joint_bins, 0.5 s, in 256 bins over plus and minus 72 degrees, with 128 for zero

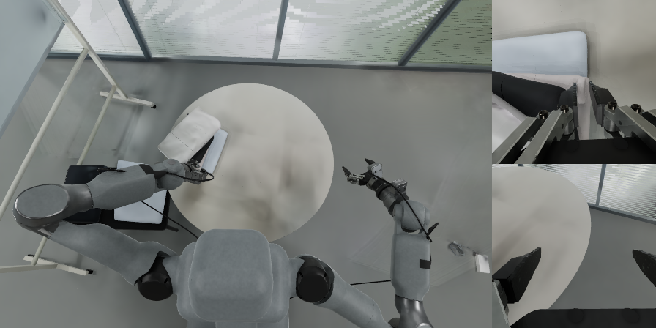R joints -129 31 102 112 60 -34 -37, 415 -463 164, 76 30 -58, 37 -93 0, 100. L joints 106 38 -59 -129 -36 33 25, 412 186 50, 38 -11 -92, -88 27 -39, 14. Camera 64 -20 1186, 31 -1 -95, 2 -100 1

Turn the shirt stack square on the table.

128 128 128 128 128 128 128 255 128 128 128 128 128 128 128 0
